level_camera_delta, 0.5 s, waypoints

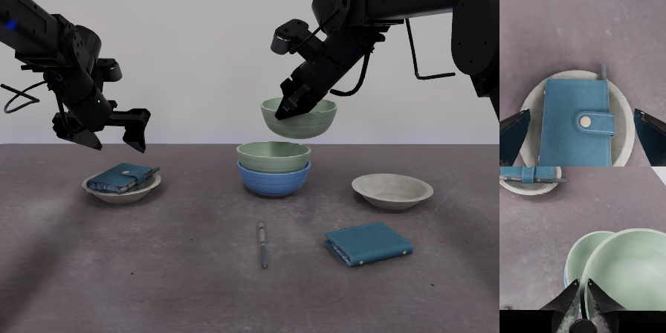R 54 190 846, -54 72 45, 46 -20 87, 6. L -230 257 885, 25 77 58, 94 -5 -34, 87. Camera 353, 0 32 95, 100 0 0

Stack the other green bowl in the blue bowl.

R471504505500496500494 L500500500500500500502
